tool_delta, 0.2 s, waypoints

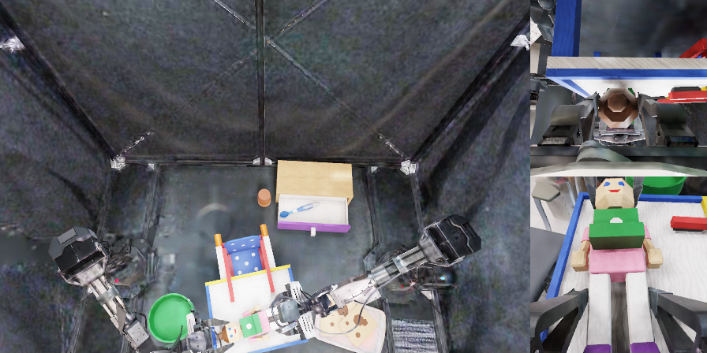R 30 1085 65, -73 65 -20, -26 0 97, 57. L -107 1083 22, 82 52 23, -26 -1 96, 50. Camera 1260, 0 90 43, 100 0 0

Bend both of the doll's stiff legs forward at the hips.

R501499499500500501460 L461498487499507498497
